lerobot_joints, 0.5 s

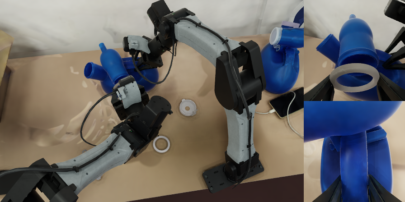R joints 9 122 101 -55 -38 -65, 439 -132 117, 10 64 -77, 98 -17 -1, 33. L joints -64 116 75 7 -65 -37, 348 -56 158, 97 8 -24, 10 -99 8, 56. Camera 3 1 803, 38 -17 -91, -36 -93 3
{"right_j1.pos": 9.2, "right_j2.pos": 121.5, "right_j3.pos": 101.2, "right_j4.pos": -54.9, "right_j5.pos": -37.8, "right_j6.pos": -65.1, "right_grip.pos": 34, "left_j1.pos": -63.9, "left_j2.pos": 116.4, "left_j3.pos": 74.7, "left_j4.pos": 7.3, "left_j5.pos": -64.7, "left_j6.pos": -36.6, "left_grip.pos": 57}

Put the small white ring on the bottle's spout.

{"right_j1.pos": 9.2, "right_j2.pos": 121.7, "right_j3.pos": 101.1, "right_j4.pos": -54.6, "right_j5.pos": -37.5, "right_j6.pos": -65.5, "right_grip.pos": 0, "left_j1.pos": -63.8, "left_j2.pos": 117.0, "left_j3.pos": 75.2, "left_j4.pos": 9.3, "left_j5.pos": -64.2, "left_j6.pos": -35.5, "left_grip.pos": 54}
